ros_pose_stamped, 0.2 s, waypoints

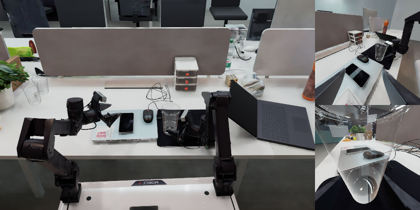R 351 -126 45, 42 91 -4, 91 -42 -1, 86. L 300 146 192, 60 -78 -19, -79 -61 1, 85. Camera -623 -7 900, 80 -4 -60, -5 -100 0
right_pose: {position: {x: 0.3507, y: -0.1259, z: 0.0448}, orientation: {x: -0.609, y: -0.387, z: -0.582, w: 0.375}}
right_gripper: {position: 0.0859}
left_pose: {position: {x: 0.3004, y: 0.1464, z: 0.1924}, orientation: {x: 0.693, y: -0.337, z: 0.570, w: 0.286}}
left_gripper: {position: 0.0852}

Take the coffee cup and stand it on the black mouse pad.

right_pose: {position: {x: 0.3439, y: -0.1397, z: 0.0483}, orientation: {x: -0.610, y: -0.385, z: -0.580, w: 0.377}}
right_gripper: {position: 0.0864}
left_pose: {position: {x: 0.3004, y: 0.1464, z: 0.1925}, orientation: {x: 0.693, y: -0.337, z: 0.570, w: 0.285}}
left_gripper: {position: 0.0864}
